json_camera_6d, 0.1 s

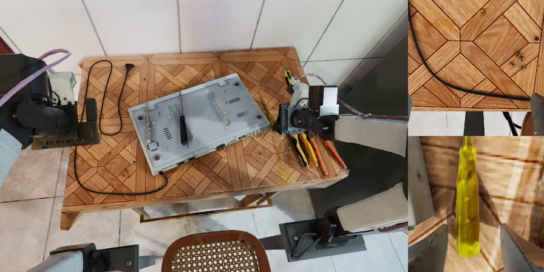R 263 -36 790, -32 -18 93, 94 -15 29, 38. L -304 9 549, -10 0 99, 99 -8 10, 86. Camera 694, 5 -46 -89
{"right": {"position": [0.263, -0.036, 0.790], "rotation": [-0.082, -0.972, -0.221, 0.944, -0.147, 0.294], "gripper": 0.038}, "left": {"position": [-0.304, 0.009, 0.549], "rotation": [-0.082, -0.997, -0.013, 0.991, -0.083, 0.104], "gripper": 0.086}}

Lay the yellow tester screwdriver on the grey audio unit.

{"right": {"position": [0.262, -0.035, 0.791], "rotation": [-0.071, -0.974, -0.214, 0.942, -0.136, 0.307], "gripper": 0.037}, "left": {"position": [-0.304, 0.009, 0.549], "rotation": [-0.082, -0.997, -0.015, 0.991, -0.083, 0.104], "gripper": 0.087}}
